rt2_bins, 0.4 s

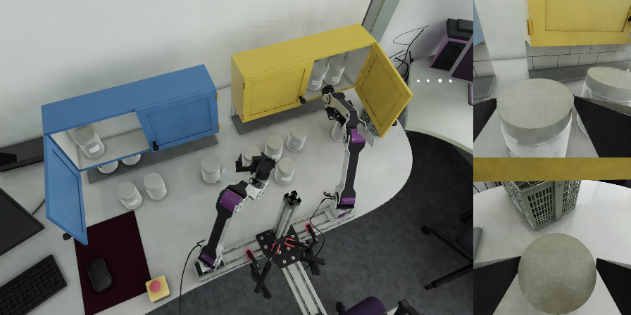R 362 -545 109, -13 -63 -76, -98 19 0, 87. L 367 -44 105, 93 -26 -27, -27 -96 -1, 87. Camera -294 315 1273, 49 -21 -85, -38 -92 1

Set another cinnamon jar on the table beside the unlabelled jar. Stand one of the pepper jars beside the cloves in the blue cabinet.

0 129 126 127 128 127 128 118 132 125 127 126 126 126 117
